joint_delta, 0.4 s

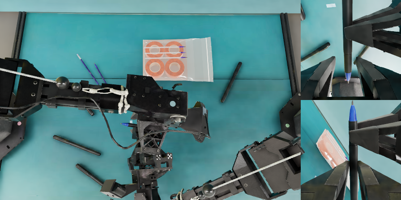R joints 28 54 -18 -80 109 66, -32 18 105, 99 10 8, -2 -49 87, 9. L joints -2 32 -23 0 105 1, -19 43 129, 3 41 -91, -100 5 -1, 25. Camera -167 7 801, 30 0 -95, 1 -100 0

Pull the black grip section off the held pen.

R500500500501500500491 L497480530497480499501
